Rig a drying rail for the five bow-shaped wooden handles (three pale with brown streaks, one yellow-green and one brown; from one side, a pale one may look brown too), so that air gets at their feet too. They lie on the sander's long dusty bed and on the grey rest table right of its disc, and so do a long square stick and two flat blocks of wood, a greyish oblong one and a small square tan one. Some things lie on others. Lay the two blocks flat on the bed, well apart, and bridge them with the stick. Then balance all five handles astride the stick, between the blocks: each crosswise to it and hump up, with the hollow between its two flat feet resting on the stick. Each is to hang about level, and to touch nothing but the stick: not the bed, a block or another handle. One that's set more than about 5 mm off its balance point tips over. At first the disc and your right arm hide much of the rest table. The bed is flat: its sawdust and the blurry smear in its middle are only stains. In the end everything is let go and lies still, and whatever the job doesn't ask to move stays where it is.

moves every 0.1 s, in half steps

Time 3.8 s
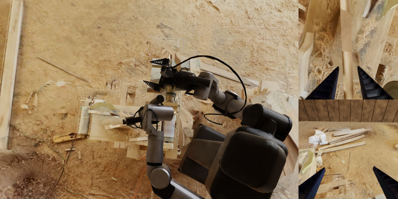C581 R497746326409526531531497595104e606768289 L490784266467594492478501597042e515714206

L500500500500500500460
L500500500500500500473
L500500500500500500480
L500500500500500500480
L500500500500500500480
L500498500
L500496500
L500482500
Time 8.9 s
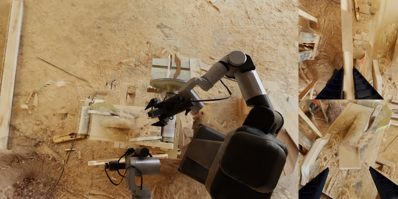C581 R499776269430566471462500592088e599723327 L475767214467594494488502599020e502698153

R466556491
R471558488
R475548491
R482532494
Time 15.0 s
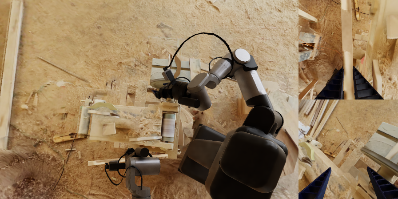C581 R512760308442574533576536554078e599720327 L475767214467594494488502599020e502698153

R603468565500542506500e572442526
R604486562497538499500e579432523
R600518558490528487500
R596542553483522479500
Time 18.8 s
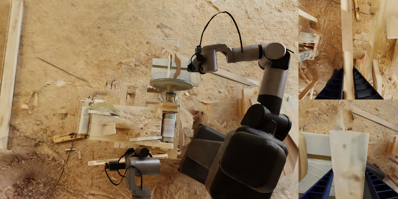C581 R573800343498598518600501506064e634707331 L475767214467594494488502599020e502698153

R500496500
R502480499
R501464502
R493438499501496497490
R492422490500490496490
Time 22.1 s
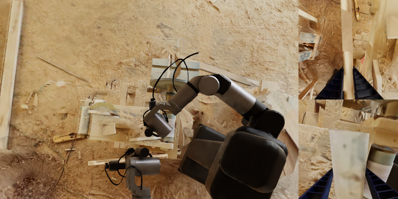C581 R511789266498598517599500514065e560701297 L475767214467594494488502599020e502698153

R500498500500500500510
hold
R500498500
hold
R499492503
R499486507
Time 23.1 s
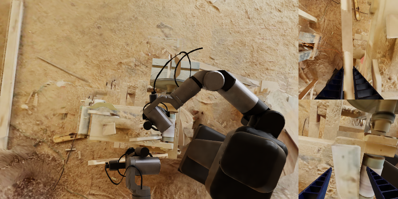C581 R511779277499598520600499509075e563695301 L475768215467594494488502599020e502698155

R522440593507516497500 L504506542e497492538
R529440605504516494500 L506506565
R534442612500510494500 L510512596503498501490
R533444610493504494500 L509514614
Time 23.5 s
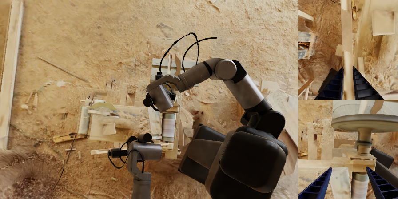C581 R518767299505598522600494501075e572690310 L477771231467594495488501599020e502699169

R534452612491502495500 L513516618500498500490
R534462612491504495500 L508514612
R535494605495506498500 L505524595500496500490
R531522600496508502500 L504532581
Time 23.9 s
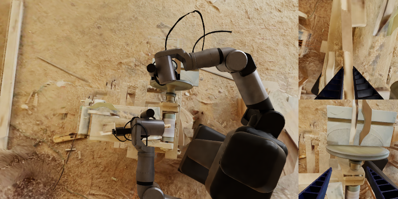C581 R524762322508598517600492500075e582689318 L480776254468594495487501599020e506703191

R534558596500510504500 L501536549
R534580596501512508500 L498536527
R534580581500508506500 L495530509
R528568571502510506500 L498522501
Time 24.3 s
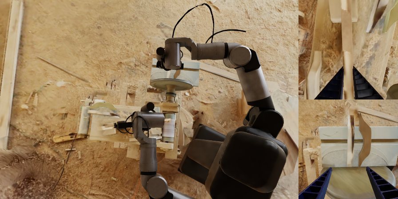C581 R530777340503599517600498492075e590695324 L480782259468594495486501599020e509707198

R518548549502506506500 L497510499
R516532532501504502500 L499504498
R508514514
R503504503
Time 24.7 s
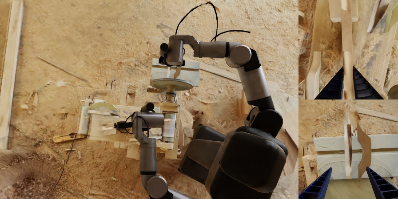C581 R533783346502598518599500490075e592697326 L480783259468594494486501599020e509708198

hold
hold
L500500500500498500518
L500500500500498500518
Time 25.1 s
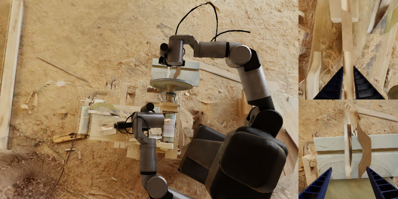C581 R533783346502598518599500490075e592697326 L480783259467594494485501599023e509708198

L500500500500500500514
hold
hold
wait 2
L503492501
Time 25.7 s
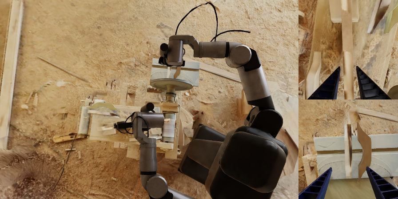C581 R533783346502598518599500490075e592697326 L480783259467594494485501599037e509707198

L504482500
L512462497
L519448494501500497500
L538452471501504491500
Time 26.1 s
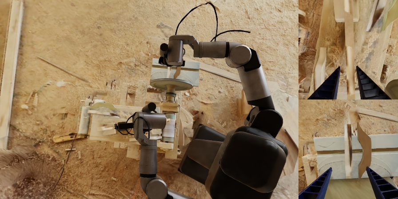C581 R533783346502598518599500490075e592697326 L482776258468595494485501599037e509704197

L554460447501506487500
L565478432502508484500
L569494426501510482500
L551502442500508485500
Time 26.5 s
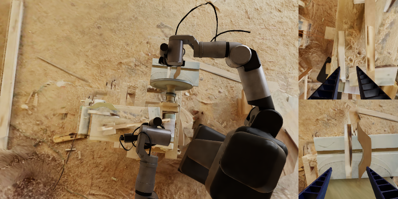C581 R533783346502598518599500490075e592697326 L495771245479598497490501599037e503701181

L534502462501504491500e493484462
L516500482e499482481
L502498495
hold
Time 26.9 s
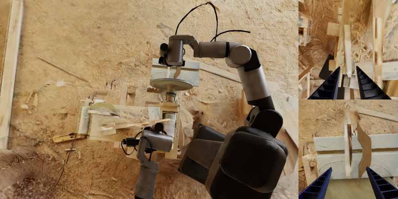C581 R533783346502598518599500490075e592697326 L499771240483599498492501600037e502699176

hold
L500512500500500500505
L498522501500500500505
L497540497
L497550497
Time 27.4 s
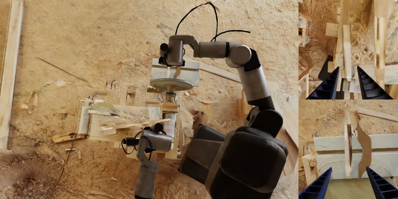C581 R533783346502598518599500490075e592697326 L498776240483598498492501600041e502701176

L497550497
L497544497
L497532497
L499520498
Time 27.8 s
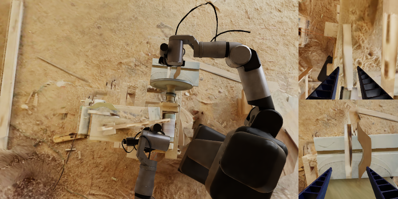C581 R533783346502598518599500490075e592697326 L497784240483598498492501600041e502705176

L498510501
L499506498
hold
hold
hold
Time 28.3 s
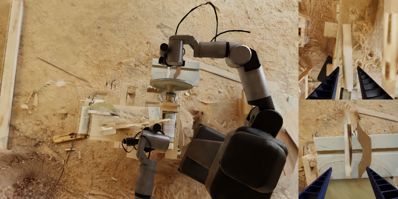C581 R533783346502598518599500490075e592697326 L497785240483599498492501600041e502706177

L499502498499498498460
L500500500500500500460
L500500500500500500474
L500500500500500500481
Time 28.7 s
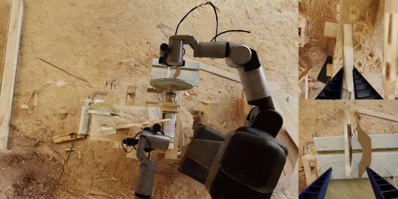C581 R533783346502598518599500490075e592697326 L497785240483599498492501600020e502706176

L500500500500500500481
L500500500500500500481
L500498500
L499496498
L497484493
L495470487
L490456487500506500490
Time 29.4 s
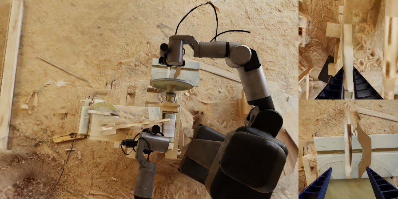C581 R533783346502598518599500490075e592697326 L497782238483599497491501600020e502704175

L488450488500512500490
L486454504501528502490
L486464519501544502490
L485474532500556500490
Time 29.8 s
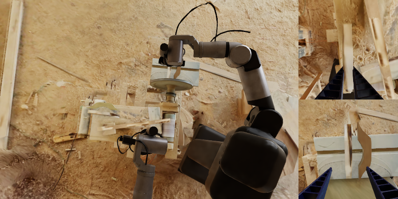C581 R533783346502598518599500490075e592697326 L494773239483599502520502598020e502700173

L486482543500566500490
L487484547502566499490
L486484545502564499490
L486484545502566499490
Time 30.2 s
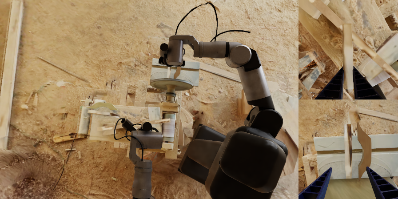C581 R533783346502598518599500490075e592697326 L491770248487599510567502575020e502700178

L487486547502568499490
L484486546503566501490
L486486545500564500490
L488498538500552500490
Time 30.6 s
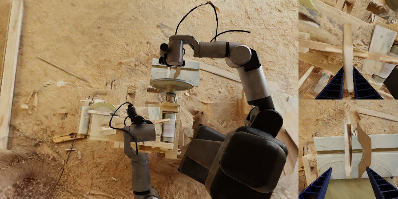C581 R533783346502598518599500490075e592697326 L489768257493599515595502532020e504701185

L490510532502542499490
L493526518502528499490
L498538510500512500490
L499534503
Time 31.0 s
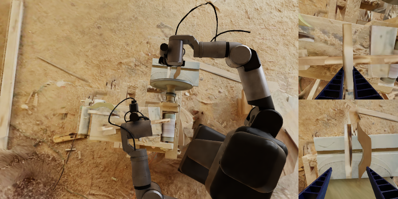C581 R533783346502598518599500490075e592697326 L487774260496598517599502515020e505704189

L503524501e501524502
L499512498e500518500
L504504500
hold
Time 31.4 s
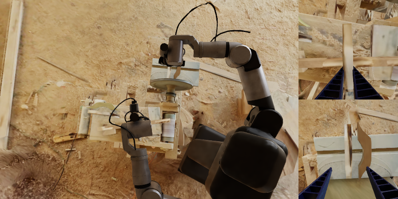C581 R533783346502598518599500490075e592697326 L487776260496598517599502515020e505707189

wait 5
L500502500
L498506501502502499490
L498510501
L498514501
L498510501
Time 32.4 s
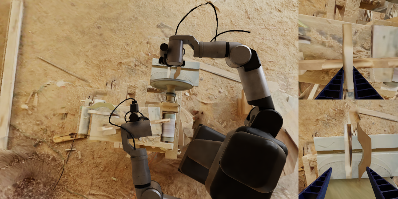C581 R533783346502598518599500490075e592697326 L487777261496598518599501514020e505707189

L500508500
L499506498
L499504498
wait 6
L499504498500500500514
L499502498500500500509
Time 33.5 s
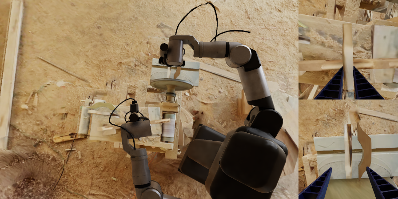C581 R533783346502598518599500490075e592697326 L487778260496598518599501514025e505708189

L502502499500500500506
hold
hold
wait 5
L499492498
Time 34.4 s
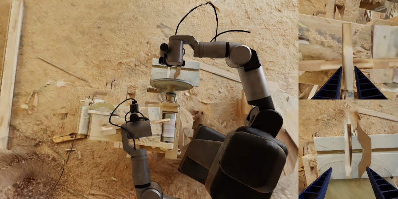C581 R533783346502598518599500490075e592697326 L487778260496598518599501514029e505708188

L499484498
L499464498502498499500
L497448497503496501500
L481452501509484507500
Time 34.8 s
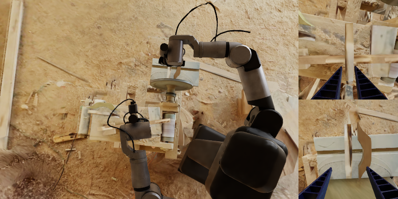C581 R533783346502598518599500490075e592697326 L486771260494598519598502518029e504705186

L472462510515474511500
L454484515521460515500
L442500522527448519500
L439512519526444520500
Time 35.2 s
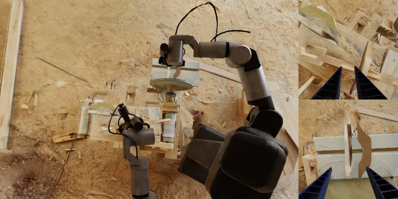C581 R533783346502598518599500490075e592697326 L474768264473591531585508552029e503705180

L441514520526446520500
L439514521528446521500e501538502
L439516521530444520500e504546516
L442516522529442518500
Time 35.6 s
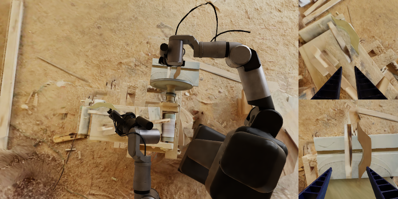C581 R533783346502598518599500490075e592697326 L460770268445577532553503585029e503711182

L438516522527442519500
L442516518525446518500
L446514512522452517500
L464510507514468512500
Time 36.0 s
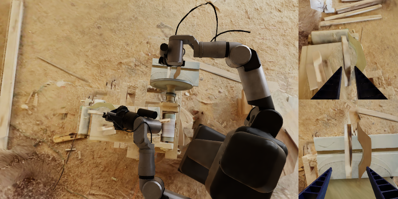C581 R533783346502598518599500490075e592697326 L448772273426563521519490598029e508717193

L477510501507480506500
L487504499503488503500
L496500500
hold
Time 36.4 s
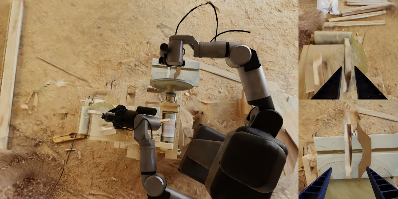C581 R533783346502598518599500490075e592697326 L446773273423562517512488599029e510719196

hold
hold
L494506500500500500508
L488516503500500500508
L480532504500500500505
